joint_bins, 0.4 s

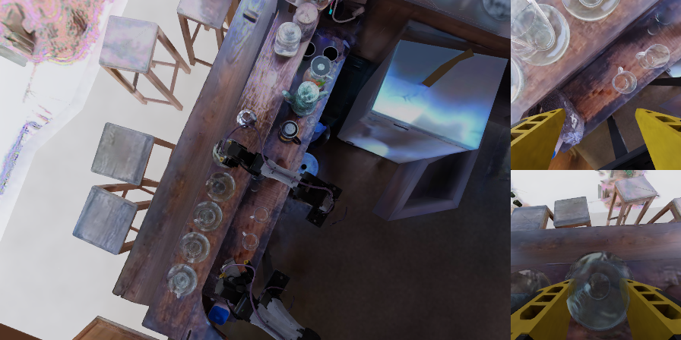R joints 3 113 74 -7 -4 -3, 516 -206 221, 69 10 -72, 12 -99 -2, 57. L joints 1 56 39 -52 13 28, 208 207 241, 35 -22 -91, -50 -86 1, 94. Camera 321 -142 1590, 3 -5 -100, -85 -52 0

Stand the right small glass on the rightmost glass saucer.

128 131 125 134 128 128 135 128 128 128 128 128 128 254
